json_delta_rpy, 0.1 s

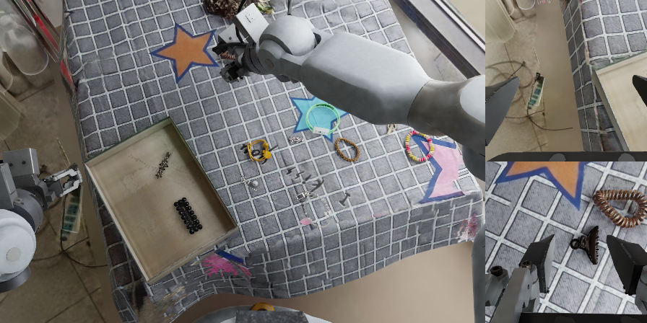R 658 83 48, 36 35 -86, 69 -72 0, 48. L 378 415 133, 63 14 -77, 23 -97 0, 98. Camera 107 43 966, 34 1 -94, 3 -100 0

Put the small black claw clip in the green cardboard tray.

{"right": {"position": {"x": 0.7, "y": -1.0, "z": -9.0}, "rotation": {"roll": -0.1, "pitch": 0.0, "yaw": -0.2}}, "left": {"grip": 1.00}}
